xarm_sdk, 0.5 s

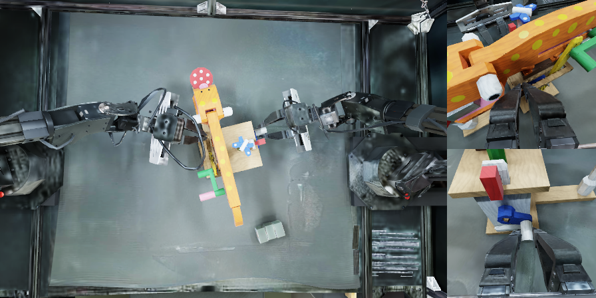R 99 -134 64, -22 82 -52, 97 24 -4, 14. L 78 17 133, -13 -86 -50, -98 17 -4, 0. Camera 10 10 846, 5 -6 -100, 1 -100 6
right.set_servo_cartesian([98.6, -133.6, 63.5, -175.3, -58.4, 99.7])
right.set_gripper_position(191)
left.set_servo_cartesian([77.7, 17.1, 133.5, -175.3, -60.1, -103.8])
left.set_gripper_position(0)

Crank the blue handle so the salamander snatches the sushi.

right.set_servo_cartesian([100.8, -130.7, 65.9, -176.1, -58.5, 100.7])
right.set_gripper_position(0)
left.set_servo_cartesian([76.4, 23.6, 122.0, -175.9, -58.4, -103.5])
